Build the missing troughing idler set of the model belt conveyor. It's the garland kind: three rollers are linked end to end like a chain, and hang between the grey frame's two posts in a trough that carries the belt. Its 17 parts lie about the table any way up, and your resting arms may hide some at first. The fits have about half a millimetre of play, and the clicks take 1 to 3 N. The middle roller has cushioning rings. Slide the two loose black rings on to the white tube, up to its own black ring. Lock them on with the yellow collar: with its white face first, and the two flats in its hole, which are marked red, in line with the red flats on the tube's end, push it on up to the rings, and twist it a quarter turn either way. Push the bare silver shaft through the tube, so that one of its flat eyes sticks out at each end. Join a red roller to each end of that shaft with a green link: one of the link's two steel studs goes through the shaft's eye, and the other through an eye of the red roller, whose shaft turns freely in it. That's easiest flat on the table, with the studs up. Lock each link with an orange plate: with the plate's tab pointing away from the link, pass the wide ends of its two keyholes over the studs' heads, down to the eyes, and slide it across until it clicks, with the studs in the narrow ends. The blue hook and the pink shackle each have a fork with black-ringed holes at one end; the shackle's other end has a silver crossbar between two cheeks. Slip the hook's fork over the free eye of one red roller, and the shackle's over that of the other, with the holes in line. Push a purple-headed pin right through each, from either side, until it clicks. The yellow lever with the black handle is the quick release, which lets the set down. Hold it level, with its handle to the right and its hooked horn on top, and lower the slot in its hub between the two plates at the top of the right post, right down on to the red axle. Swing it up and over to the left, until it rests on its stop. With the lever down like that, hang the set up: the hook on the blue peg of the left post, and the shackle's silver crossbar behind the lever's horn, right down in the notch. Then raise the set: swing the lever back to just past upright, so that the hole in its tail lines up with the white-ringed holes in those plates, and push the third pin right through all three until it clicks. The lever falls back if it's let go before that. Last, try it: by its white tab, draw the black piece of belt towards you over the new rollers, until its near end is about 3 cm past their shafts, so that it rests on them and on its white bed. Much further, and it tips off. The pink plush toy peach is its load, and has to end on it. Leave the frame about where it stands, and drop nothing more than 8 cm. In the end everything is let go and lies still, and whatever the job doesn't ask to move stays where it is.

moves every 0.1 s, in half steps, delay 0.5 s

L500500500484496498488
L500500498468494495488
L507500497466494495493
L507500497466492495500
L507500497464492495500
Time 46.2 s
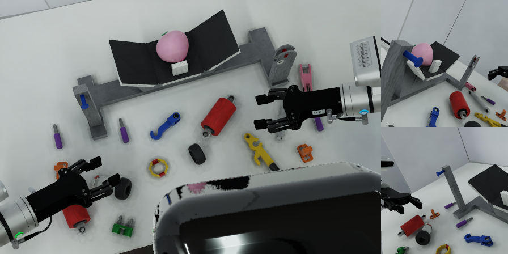C568 R531700335407536501515535592056e587651291 L465704310577532556564458436055e445653248

L504500499464492495500e507502495
L504500499466490495500e503502490
L498500498468488497500
L500502498466488499500
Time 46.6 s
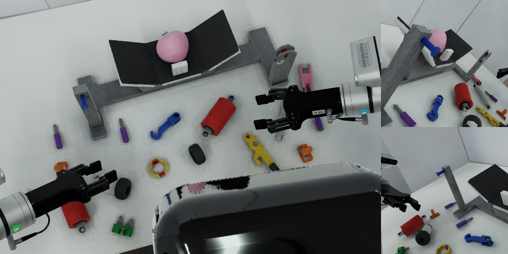C568 R531700335407536501515535592056e587651291 L464704309574543551566441453044e448654249

L504500499466488499500
L504500499468488499500e501502496
L505500497468486499500e495502491
L496502497470484500500
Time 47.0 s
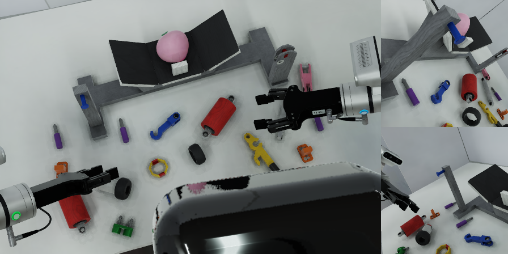C568 R531700335407536501515535592056e587651291 L464704309572553544566429477044e450654249

L498502498467484501500
L502500498467484501500
L504500499469484501500e494498501
L502500498469482503500e490500497
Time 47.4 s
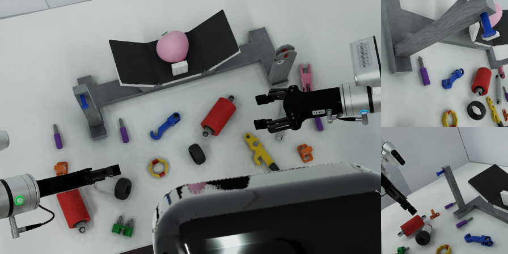C568 R531700335407536501515535592056e587651291 L465704309569563537566425504044e452654251

L496500497471482504500
L498502498469482505500
L500500498469480505500
L502498498471480506500e489496506
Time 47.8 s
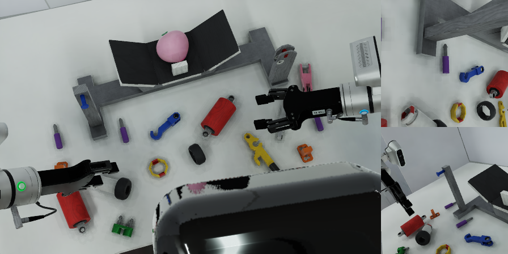C568 R531700335407536501515535592056e587651291 L465704308564571528564430531044e452654252

L502500498473480506500e484496502
L496500499474480508500
L496500499473478508500
L500500500473478508500
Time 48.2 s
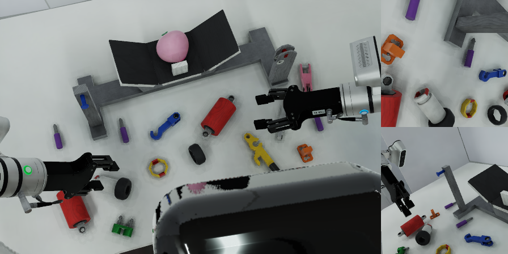C568 R531700335407536501515535592056e587651291 L464705308558579520559442557044e451653254

L502500498473478508500e488492512
L504500499474478510500e484492510
L496500499476478513500
L498500500476478513500
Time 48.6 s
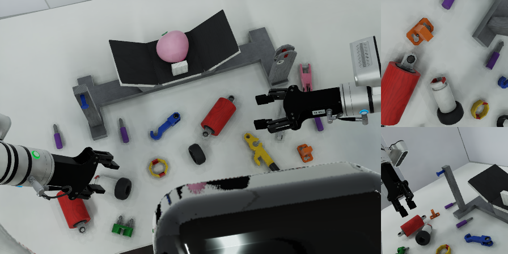C568 R531700335407536501515535592056e587651291 L464705307551585512549459577044e450652257

L500500498476476511500
L502500498487488506500e491494509
Le486498498
hold
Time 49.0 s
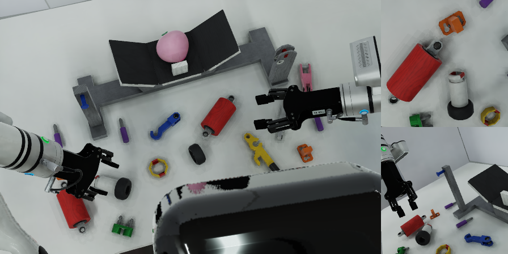C568 R531700335407536501515535592056e587651291 L464705306543590503536480591044e449651260

hold
hold
hold
L491528505
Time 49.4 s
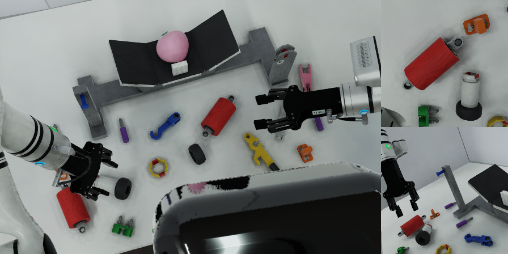C568 R531700335407536501515535592056e587651291 L464705306539592497527492596044e449649263

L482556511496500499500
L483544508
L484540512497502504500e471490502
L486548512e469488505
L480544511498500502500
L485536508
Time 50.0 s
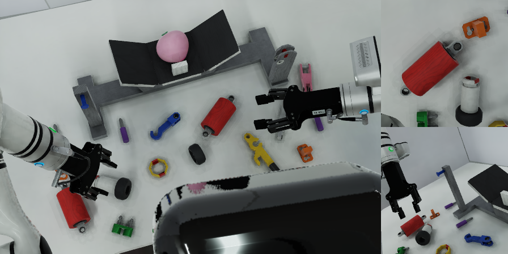C568 R531700335407536501515535592056e587651291 L463711307540592495527493596044e447649263

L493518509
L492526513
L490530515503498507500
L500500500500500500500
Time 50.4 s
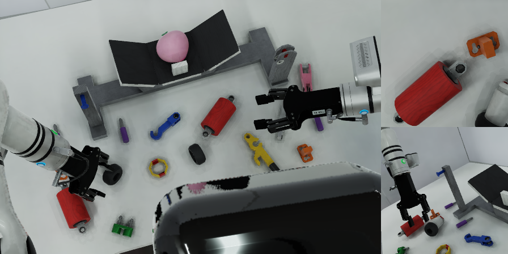C568 R531700335407536501515535592056e587651291 L460720308538592493528496596044e443648264

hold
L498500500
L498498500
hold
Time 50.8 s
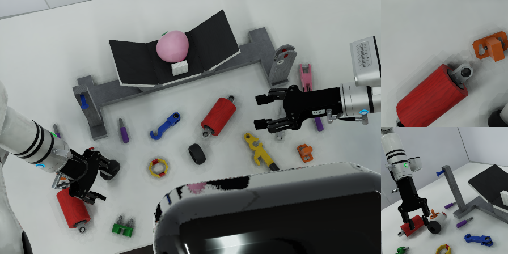C568 R531700335407536501515535592056e587651291 L461721307540591490530497595041e442647265

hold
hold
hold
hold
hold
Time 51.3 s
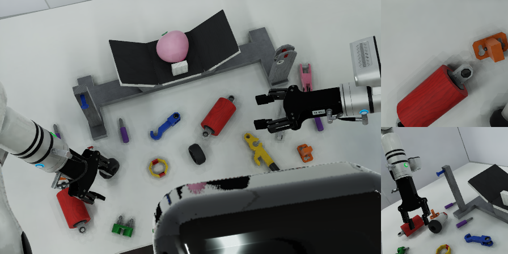C568 R531700335407536501515535592056e587651291 L461721307540591491530496595042e442647265

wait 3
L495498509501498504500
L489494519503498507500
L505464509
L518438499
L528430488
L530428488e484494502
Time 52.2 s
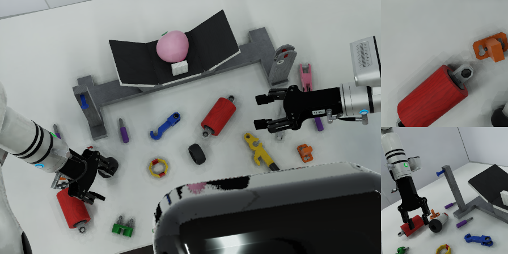C568 R531700335407536501515535592056e587651291 L460720308539592491529497596042e443647265

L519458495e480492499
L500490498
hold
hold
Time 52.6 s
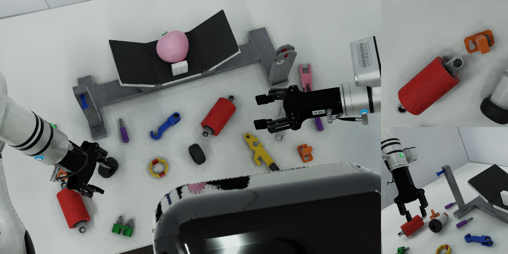C568 R531700335407536501515535592056e587651291 L462710308537592492528497596042e443647265

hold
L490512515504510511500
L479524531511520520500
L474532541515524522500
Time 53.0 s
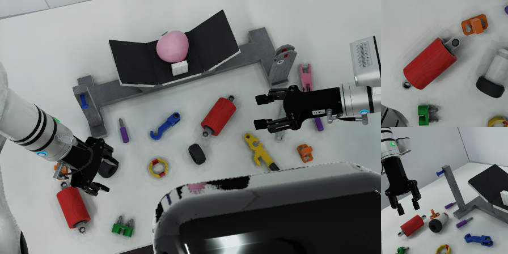C568 R531700335407536501515535592056e587651291 L465705307538592492529496596042e441646265

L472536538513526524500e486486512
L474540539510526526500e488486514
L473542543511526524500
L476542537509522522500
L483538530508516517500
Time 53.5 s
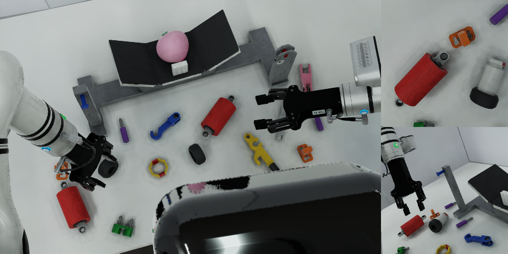C568 R531700335407536501515535592056e587651291 L462709312526596494541494591042e441645267

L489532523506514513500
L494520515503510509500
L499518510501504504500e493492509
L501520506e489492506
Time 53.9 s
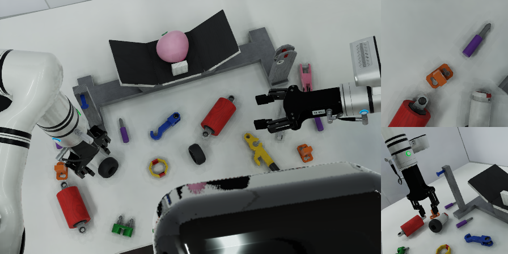C568 R531700335407536501515535592056e587651291 L456718319508600497558497582042e441643270

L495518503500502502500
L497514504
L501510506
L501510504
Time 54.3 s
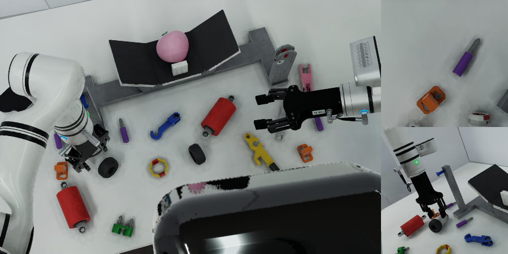C568 R531700335407536501515535592056e587651291 L455724322501600499563500577042e442643271

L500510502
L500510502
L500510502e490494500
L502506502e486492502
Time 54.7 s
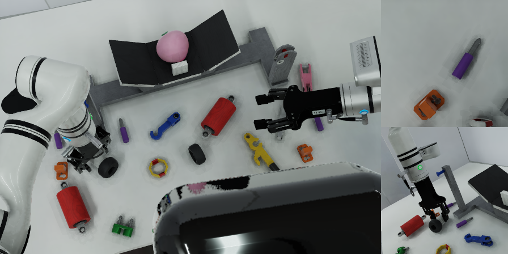C568 R531700335407536501515535592056e587651291 L454727323501600499564500577042e442642272

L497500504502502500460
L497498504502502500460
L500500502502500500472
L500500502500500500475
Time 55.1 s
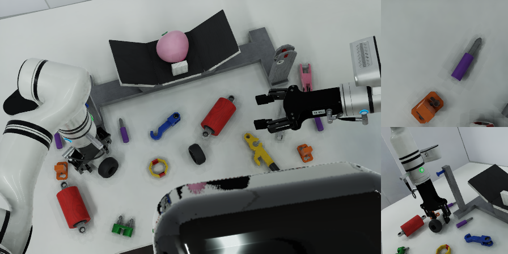C568 R531700335407536501515535592056e587651291 L454729323501600499564501577042e442642272

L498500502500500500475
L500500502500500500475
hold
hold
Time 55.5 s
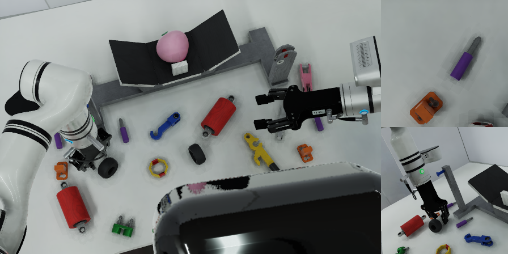C568 R531700335407536501515535592056e587651291 L454729323501600500564500576027e440641272

hold
hold
L506472501506506499490
L512442502510510498490
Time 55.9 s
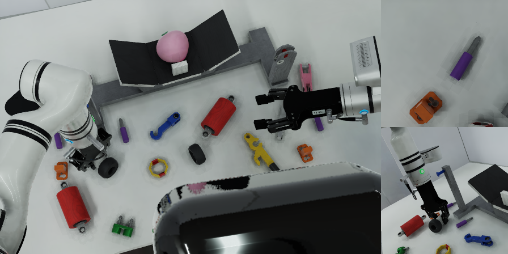C568 R531700335407536501515535592056e587651291 L454729323501600499564500577027e439641271

L517452496515516494490
L523468497522524491490
L527478494524526491490
L529478496526524492490
L529480496526524492490
L527480498527522494490
L529480498527522496490
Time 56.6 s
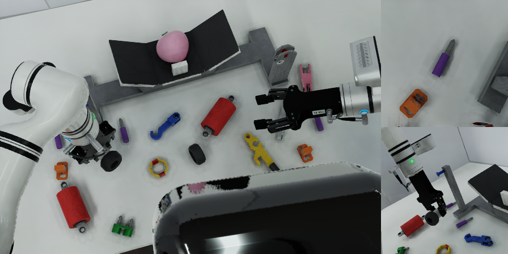C568 R531700335407536501515535592056e587651291 L459719324506599512574488566027e436643265

L529482498527524498490
L528482500529522498490
L528482500529520498490
L529484498531520499490
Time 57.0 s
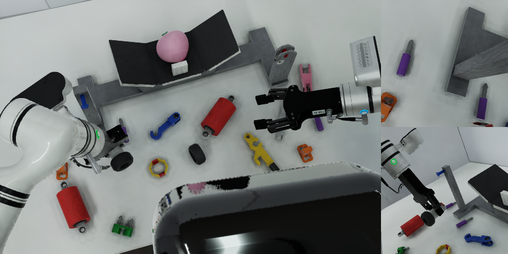C568 R531700335407536501515535592056e587651291 L467714324516594530584472547027e432646253

L529484498530520500490
L527486498530520502490
Re511500496 L528484500532520503490
R485488492494498485487e486516472 L529484498532516503490
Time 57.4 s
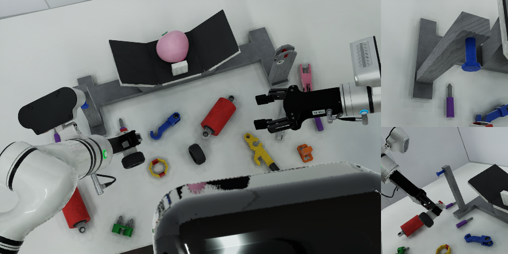C568 R531700335407536501515535592056e587651291 L474710325524586545590463524027e430648240

R476478486490500470487 L530484500532516503490e520500444
R461474474491496466492 L530486500534516505490
R462480472487496466500 L533488499532514503490
R463478476489496466500 L535488499534514505490
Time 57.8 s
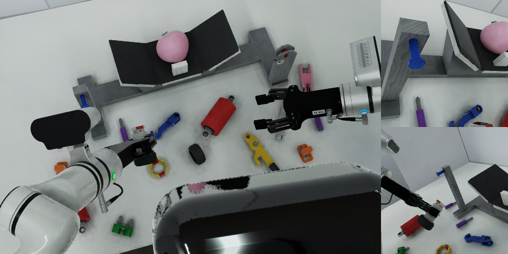C568 R531700335407536500514536592056e585651289 L481706325531574560592461499027e430648228

R463480478491496464500e490496513 L530488500533512507490e523500471
R463482478491496464500e498490524 L532488501533512507490
R472482486493498467500 L534486503534510505490
R485490494497498479500 L520490501522506503490
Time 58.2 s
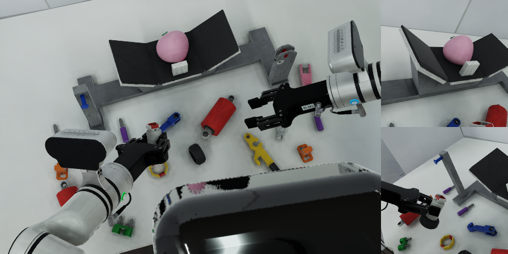C568 R525695332419558496523539589043e580653286 L488703325538558572592467478027e433647218

R481492491499496482500 L520490501518504503490
R482494487496500475500e499482534 L522492501523506506490
R475490488497498479500e503478537 L524494500521506505490
R492494501500500488500 L514492502512502502490e496502512
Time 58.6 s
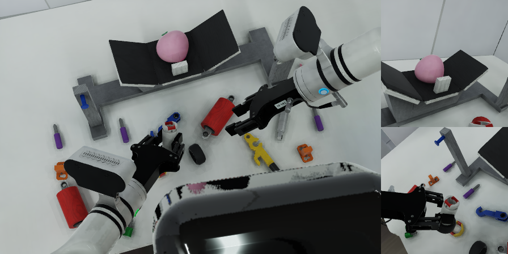C568 R518691327437577489533540585043e576652290 L494702325542542581591481463027e437647214

R492496499500498490500 L512492502510502501490e492502515
R493498495498500488500 L508496501509500497490
R488496496498500490500e510482528 L512498500512502502490
R489496494498498490500e518480531 L514494502512504502490
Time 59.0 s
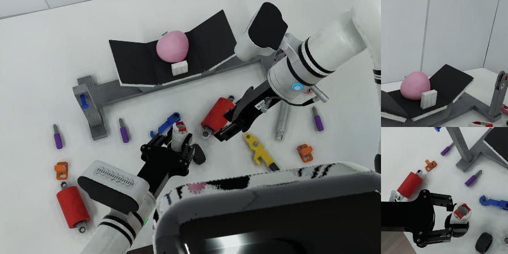C568 R514690325449585486538537585043e573649295 L498701325543531584590490457027e439649214

R496496501501500490500 L512492502510504501490
R492496499500500490500 L512492502510502503490
R492496497499500492500 L512494502510502503490
R494498497e509486518 L508496499e498502512
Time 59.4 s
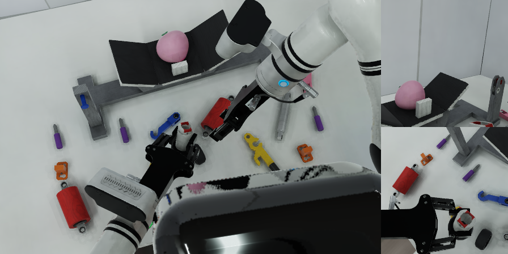C568 R512689323455588484541536584043e572646300 L500700325544526586590495456027e439649216

Re516490515 L504498501e495500509
R501498504
hold
hold
